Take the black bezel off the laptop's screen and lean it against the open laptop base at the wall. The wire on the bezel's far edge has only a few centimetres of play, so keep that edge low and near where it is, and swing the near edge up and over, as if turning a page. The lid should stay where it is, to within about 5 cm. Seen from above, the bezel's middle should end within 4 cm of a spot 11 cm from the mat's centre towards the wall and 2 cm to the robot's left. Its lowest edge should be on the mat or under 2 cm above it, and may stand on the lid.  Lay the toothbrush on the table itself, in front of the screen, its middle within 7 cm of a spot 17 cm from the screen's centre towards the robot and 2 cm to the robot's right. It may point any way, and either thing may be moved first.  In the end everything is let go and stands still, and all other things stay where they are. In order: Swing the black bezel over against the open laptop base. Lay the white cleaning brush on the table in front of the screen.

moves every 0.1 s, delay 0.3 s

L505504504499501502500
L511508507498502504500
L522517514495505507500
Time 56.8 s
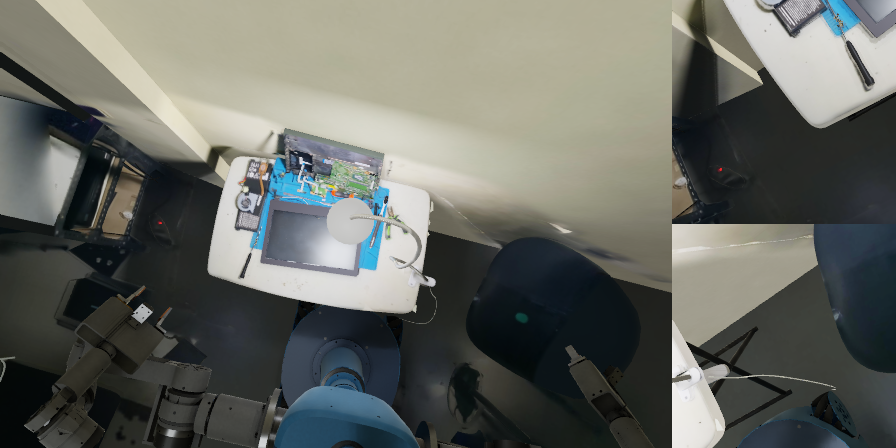C581 R635734208510584553567533433068 L392727242518581556571529436068

L531524520493508510500
L538532523492509512500
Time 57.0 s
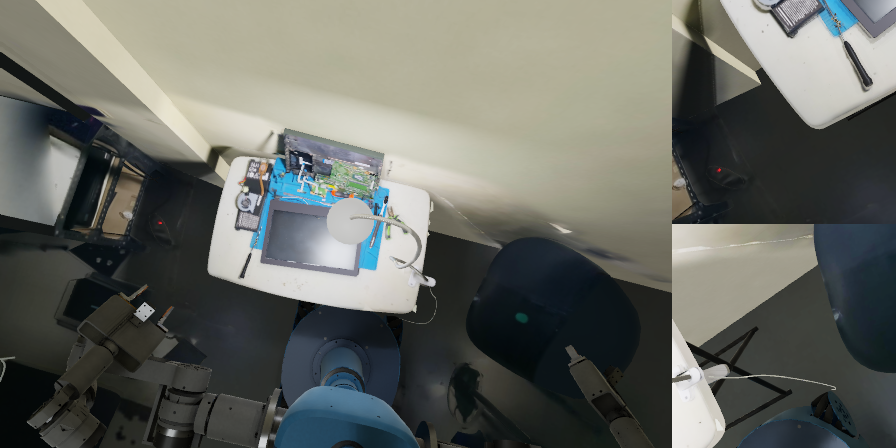C581 R635734208510584553567533433068 L395729244517582555569530434068

L542538525491510513500
L542542523492511514500
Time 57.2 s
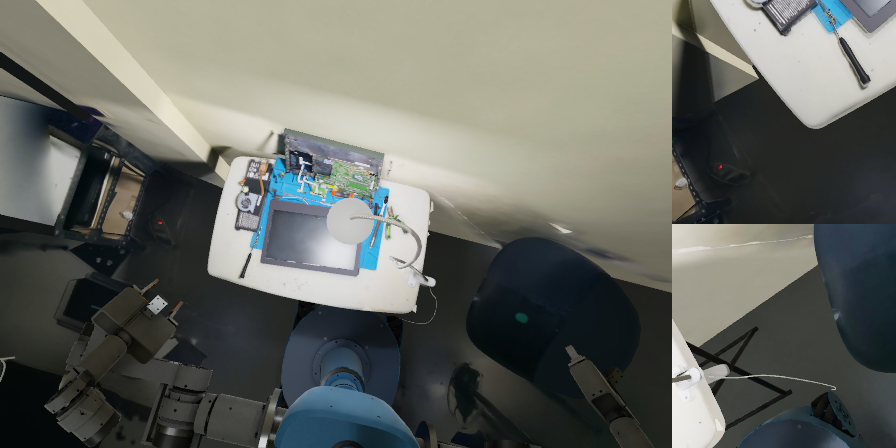C581 R635734208510584553567533433068 L401734248515585550563531429068

L541544521493511514500
L540547518494511513500
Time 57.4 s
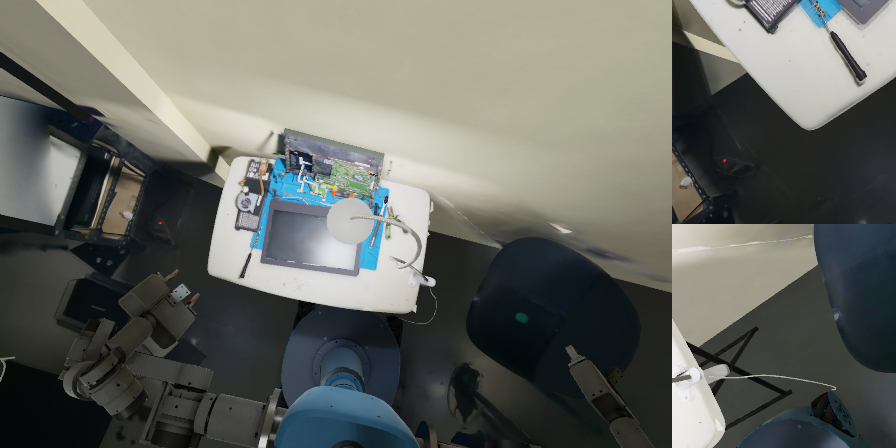C581 R635734208510584553567533433068 L410742253510590543555531423068

L539549515495511512500
L538551511496512511490
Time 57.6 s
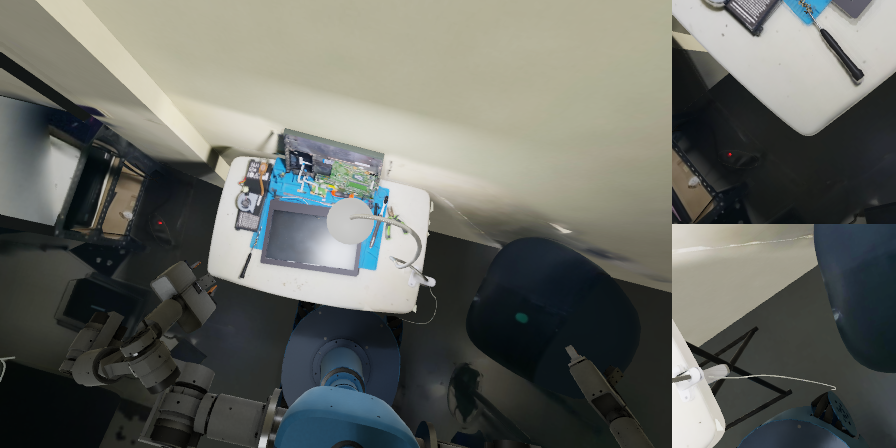C581 R635734208510584553567533433068 L419751258504592538546532417068

L537552508497512510490
L536554504498512510490
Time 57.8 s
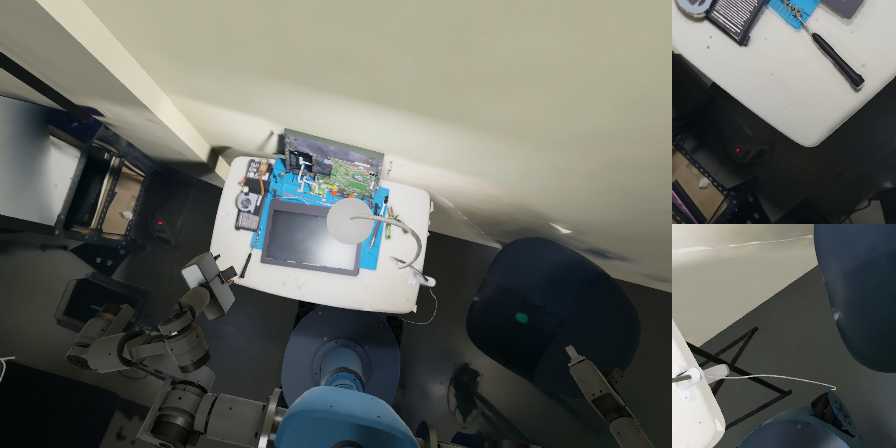C581 R635734208510584553567533433068 L427761262499594535536533413068

L535555501499513509492
L533556497500514508490
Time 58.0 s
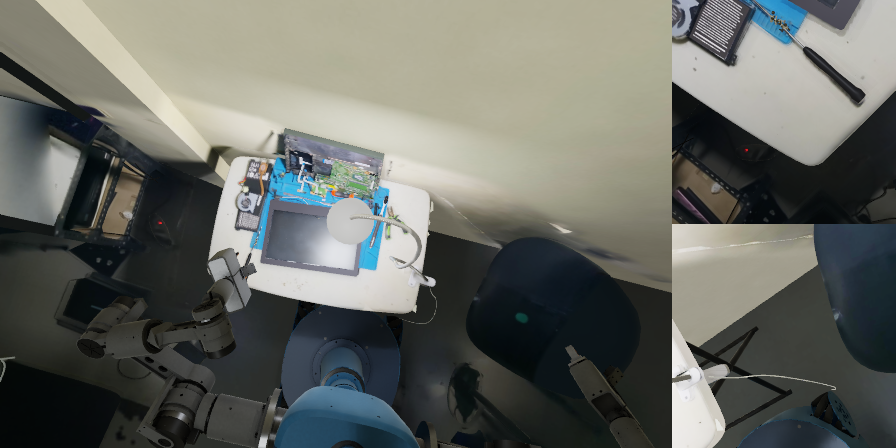C581 R635734208510584553567533433068 L434772264495594533526533409060

L532557493501514508492
L529552490501512507495
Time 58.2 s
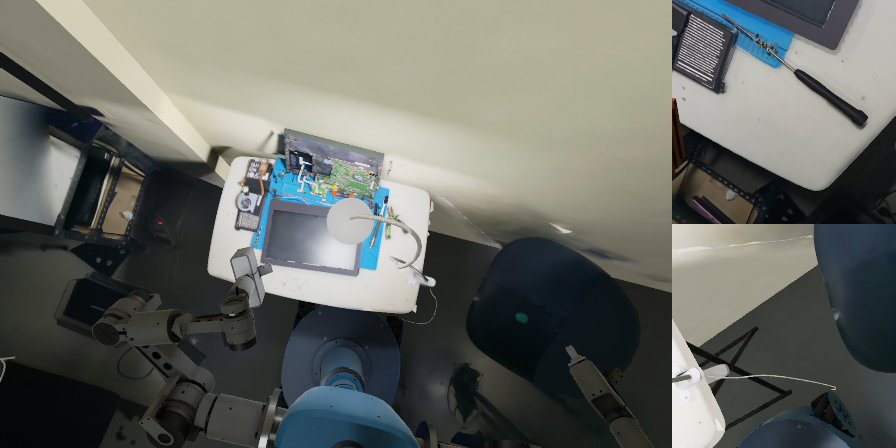C581 R635734208510584553567533433068 L442783265492594533516534407053

L526546488501512505500
L520537489501510503500
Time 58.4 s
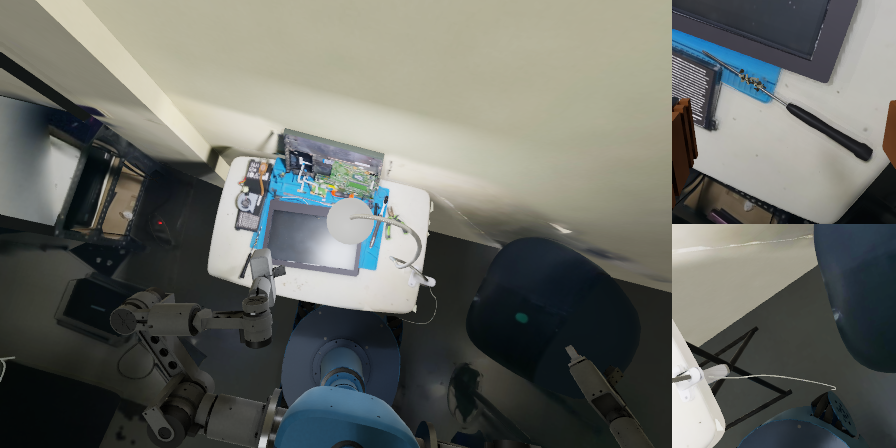C581 R635734208510584553567533433068 L448795264490593535505536407047

L516529489501508503500
L511519492501505502500
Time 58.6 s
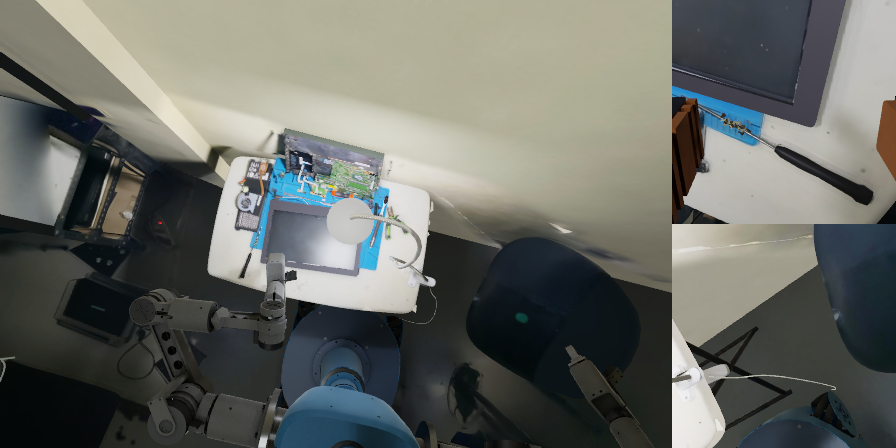C581 R635734208510584553567533433068 L454805262490592537496536407045

L507512494500503501500
L503505497
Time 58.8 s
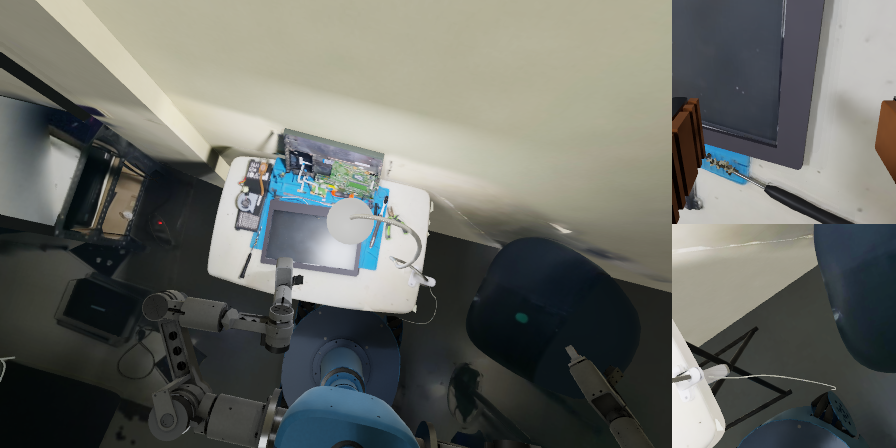C581 R635734208510584553567533433068 L457811260490592538490537408045

L502501498
hold
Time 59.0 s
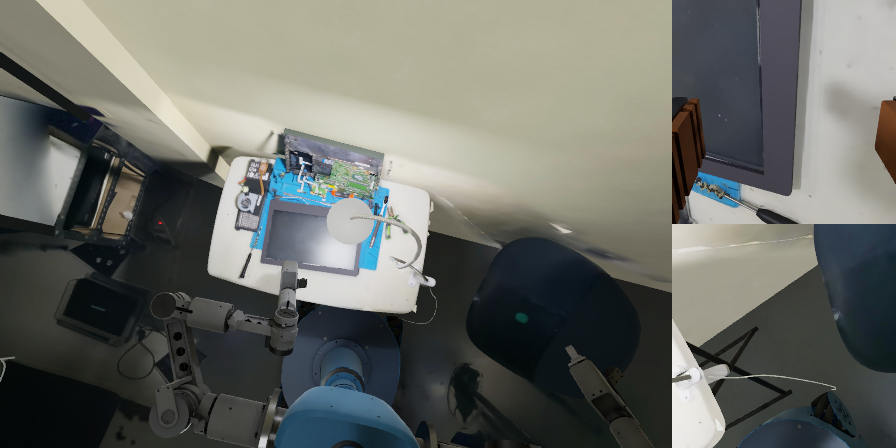C581 R635734208510584553567533433068 L458814259490592538488537408045

hold
hold
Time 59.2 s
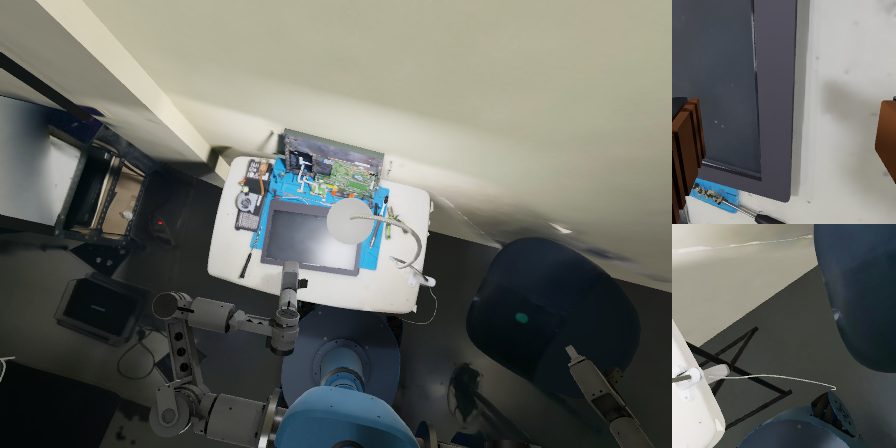C581 R635734208510584553567533433068 L458815259490592538487537408045

hold
L507503499503502498494
L513506499505502496494
L526512497510504491482
L536516497514506488483
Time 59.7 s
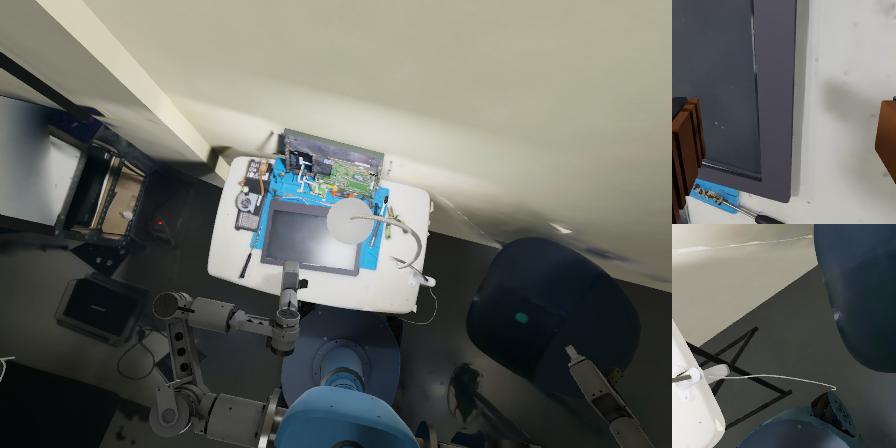C581 R635734208510584553567533433068 L459815259491591540487539409041

L530518500511505491488
L520519504507503494492
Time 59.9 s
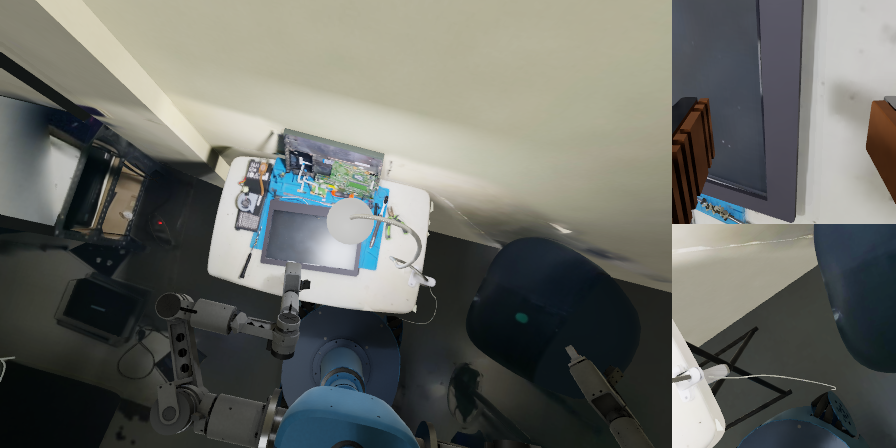C581 R635734208510584553567533433068 L464817259497588547487546412029

L510515506503501497500
L503511505
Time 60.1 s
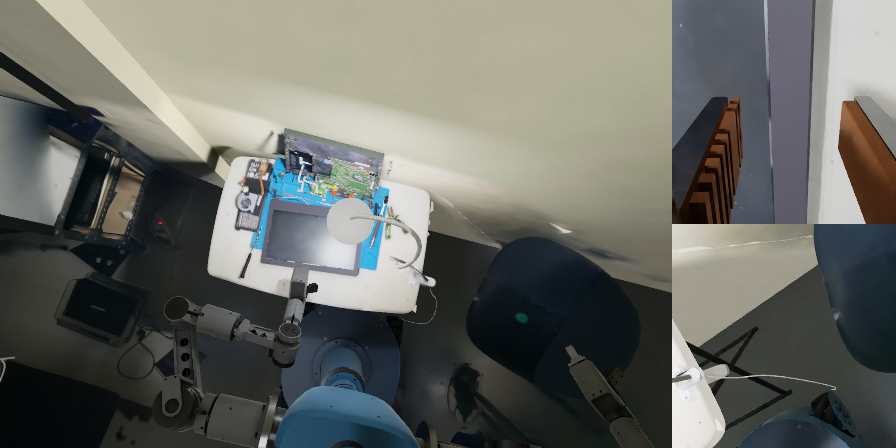C581 R635734208510584553567533433068 L471821259506584554487555417021

L501506503
hold
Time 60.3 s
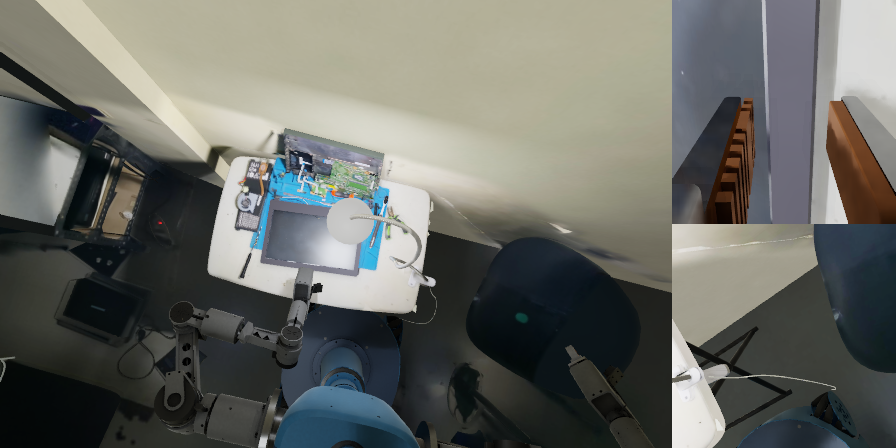C581 R635734208510584553567533433068 L473825260508582556488557419018

hold
hold
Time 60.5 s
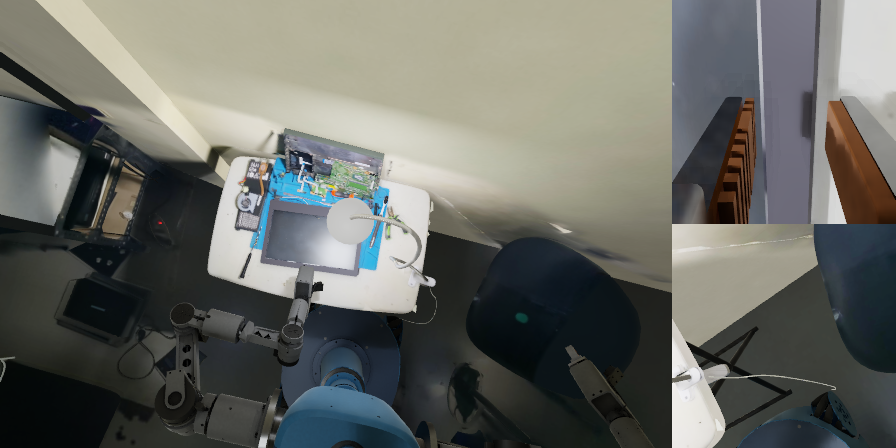C581 R635734208510584553567533433068 L473826261508582557488557419018

hold
L501504502
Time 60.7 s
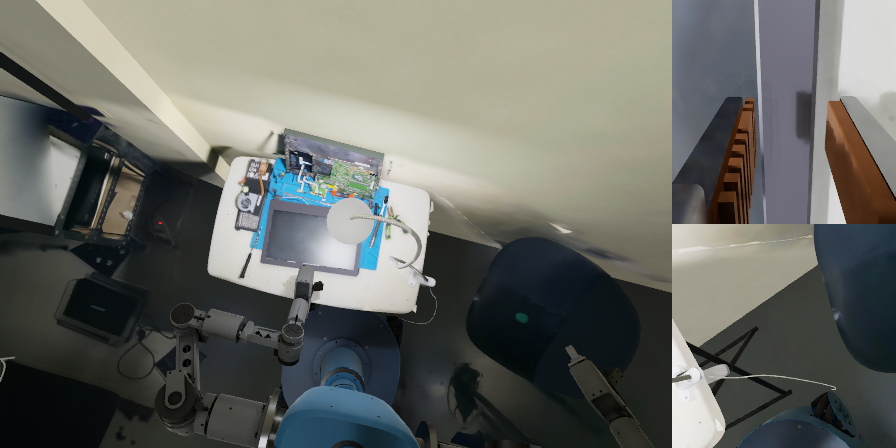C581 R635734208510584553567533433068 L473826261508582557488557419018

L501509505
L501509505
L500508504
L500506504
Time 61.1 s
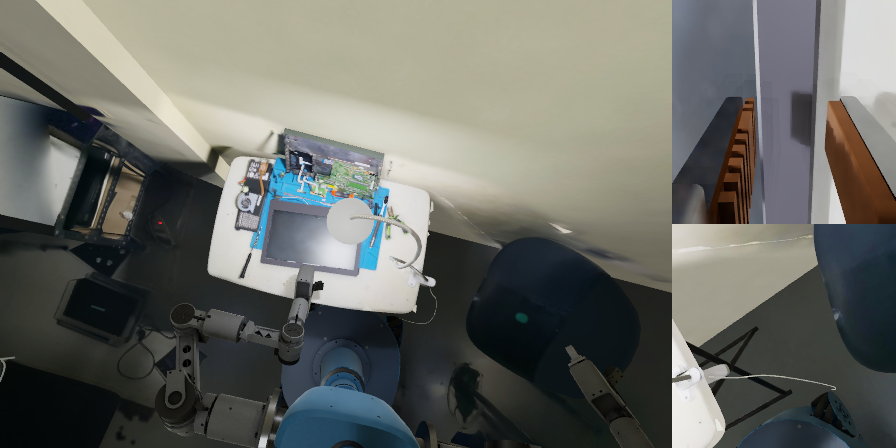C581 R635734208510584553567533433068 L474828262508582557488557419018

L501503504
L501502502
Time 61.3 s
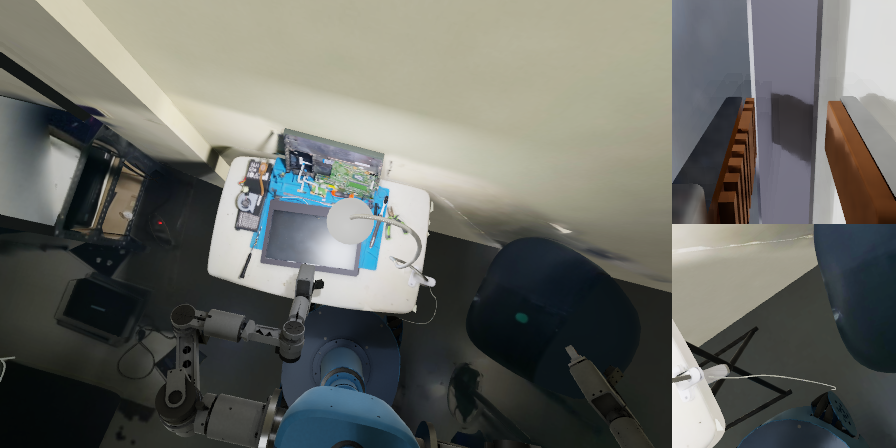C581 R635734208510584553567533433068 L474829263508582557488557419018

L500502501
L500501501500501500482
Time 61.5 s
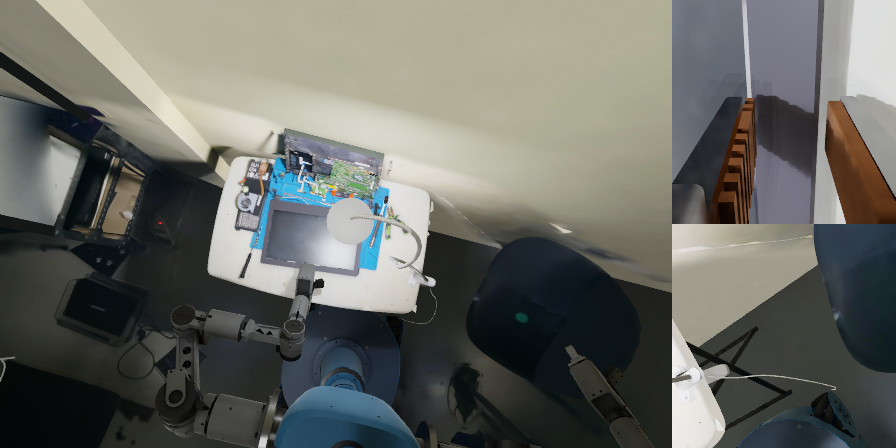C581 R635734208510584553567533433068 L474830264508582557488557419018

L500500500500500500482
L500500500500500500491
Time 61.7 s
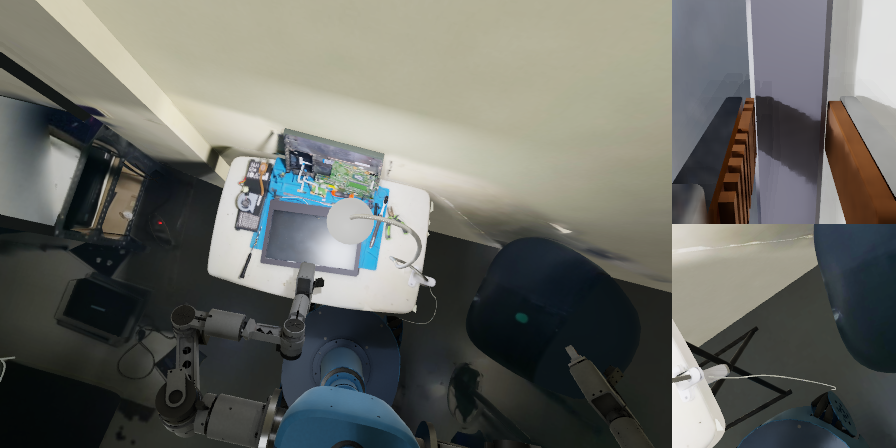C581 R635734208510584553567533433068 L474830264508582557488557419018

L500500500500500500492
L500500500500500500492
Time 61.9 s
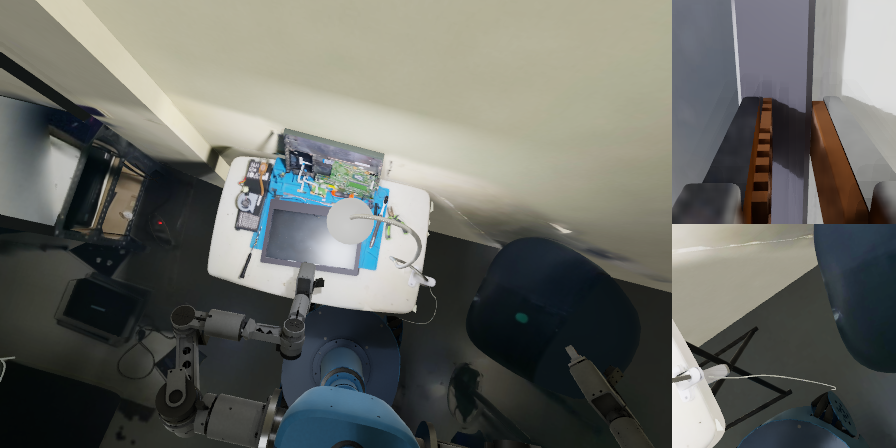C581 R635734208510584553567533433068 L474831264509582556487557419009

hold
hold
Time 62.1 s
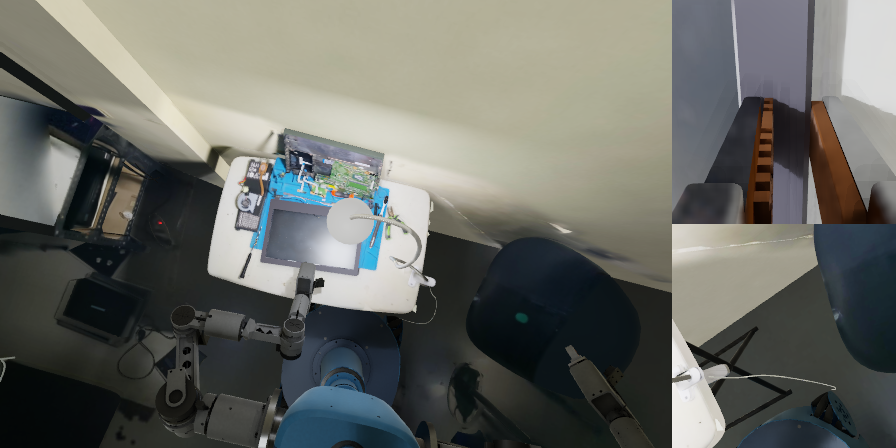C581 R635734208510584553567533433068 L474831264509582556487557419009

hold
hold
L500500500500500500514
L500500500500500500509
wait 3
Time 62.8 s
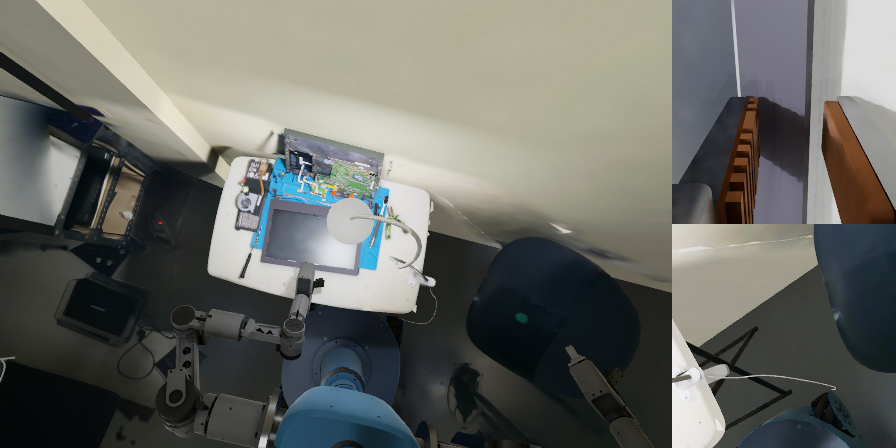C581 R635734208510584553567533433068 L474831264509582557487557419020

hold
hold
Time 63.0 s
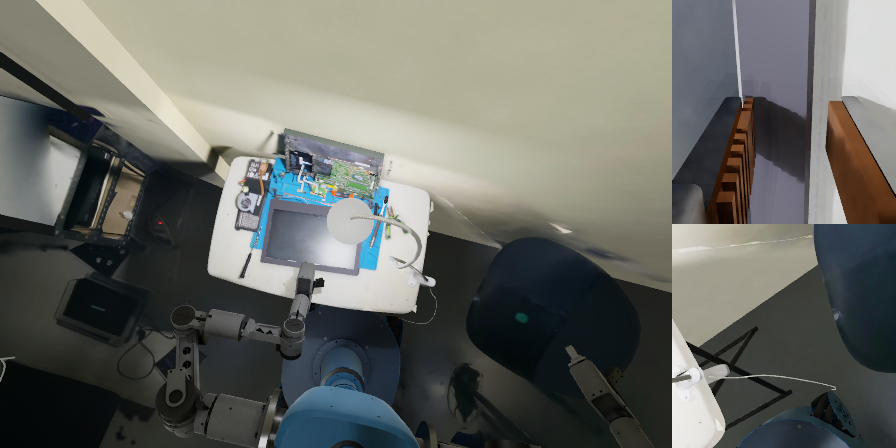C581 R635734208510584553567533433068 L474831264509582557487557419018

L500500502
L500500503
L500501502
hold
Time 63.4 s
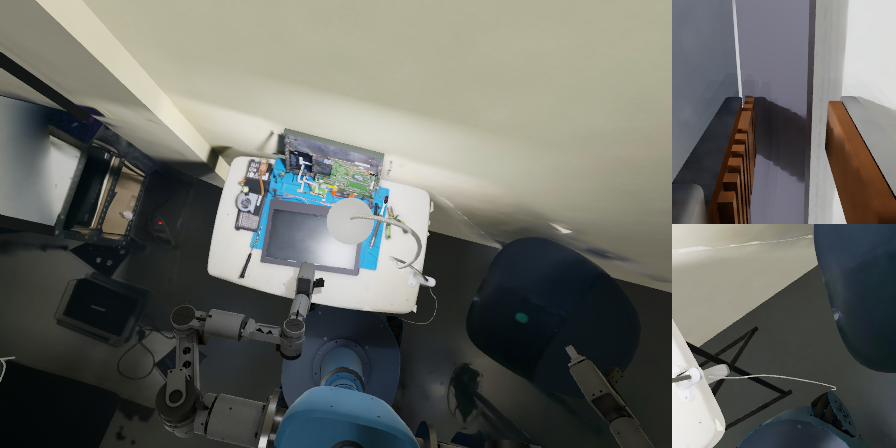C581 R635734208510584553567533433068 L474831264509582557487557419018

L500500500500500500482
L501500500500500500482
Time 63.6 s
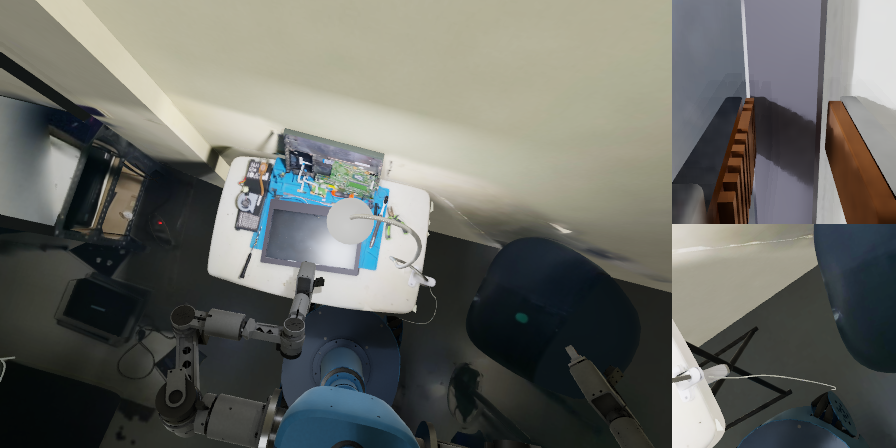C581 R635734208510584553567533433068 L474831265509582557487557419018

L501500500500500500489
L500500501500500500489
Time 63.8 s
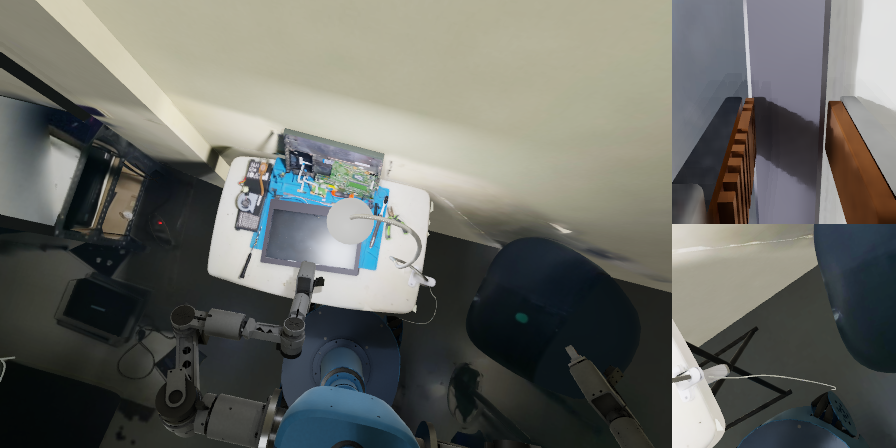C581 R635734208510584553567533433068 L474831265509582556488557419012

L500500500500500500489
hold
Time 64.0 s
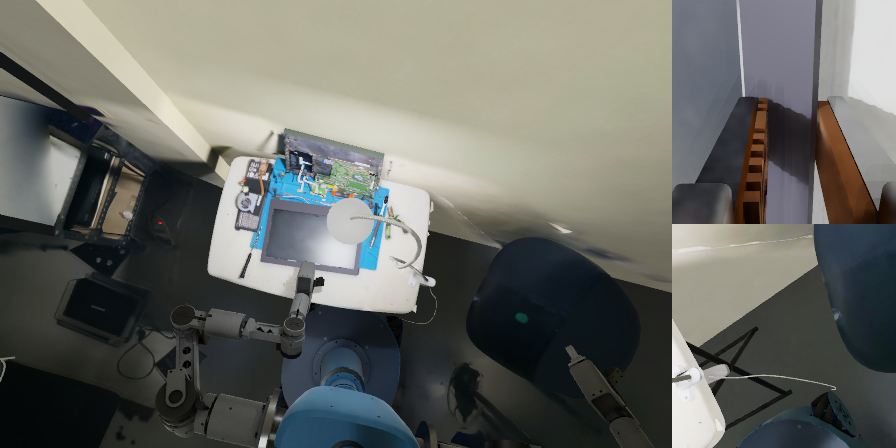C581 R635734208510584553567533433068 L474831265509582557487557419011

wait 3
L500495501
L500490501
L501481503
L501476505
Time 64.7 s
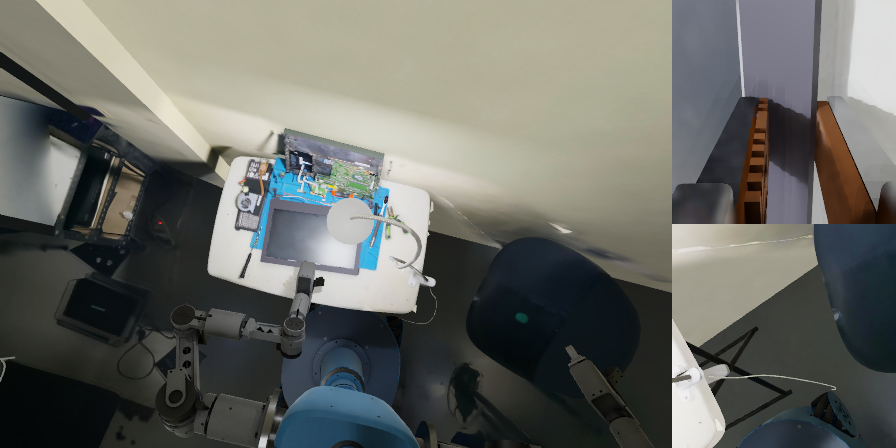C581 R635734208510584553567533433068 L474830265509582556487557419011

L501468509499500500491
L502462512498500500492
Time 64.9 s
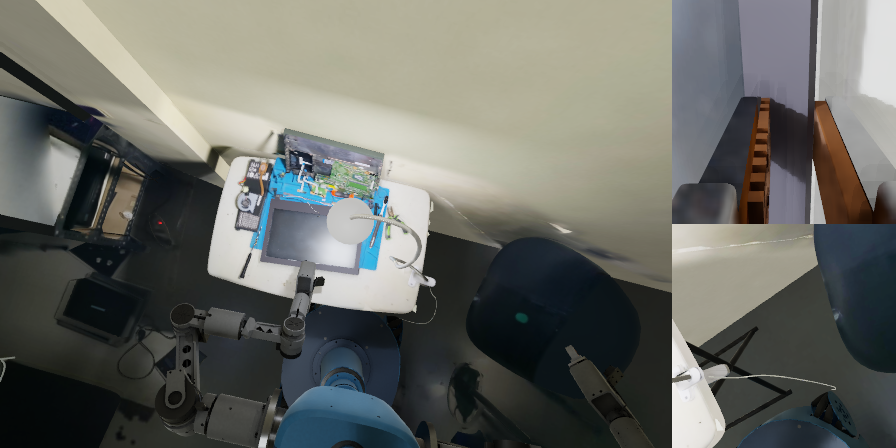C581 R635734208510584553567533433068 L474827265509582556487557419010

L502460517494500501493
L503460520490500502494
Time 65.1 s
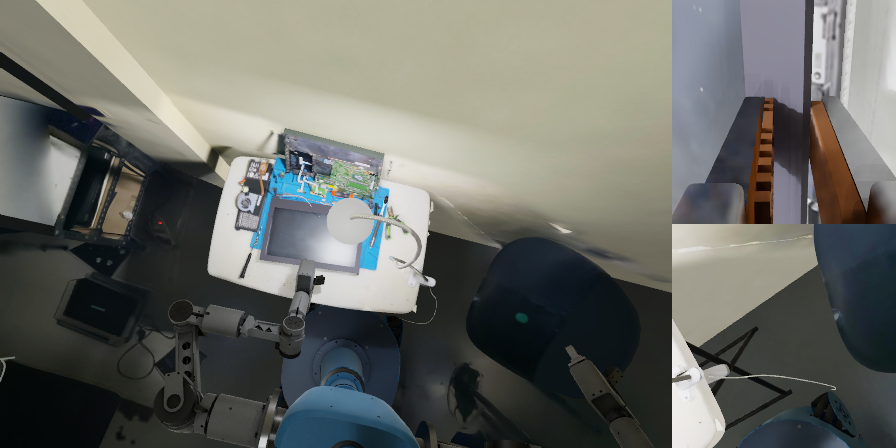C581 R635734208510584553567533433068 L475820267509583556487556418008

L504461523486500502494
L505463525484500502495
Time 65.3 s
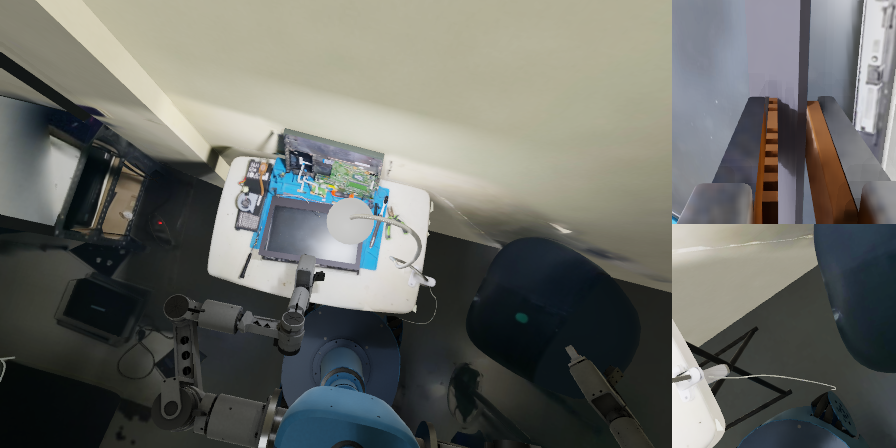C581 R635734208510584553567533433068 L475812270508585552487553416006

L505468524484499501495
L505474522485499501496
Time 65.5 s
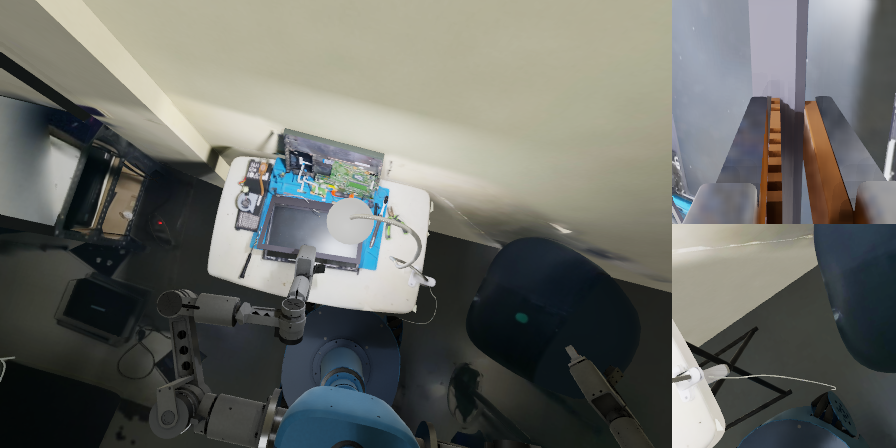C581 R635734208510584553567533433068 L475804275506590543485543411005

L504483515489499501496
L503490509493499501496
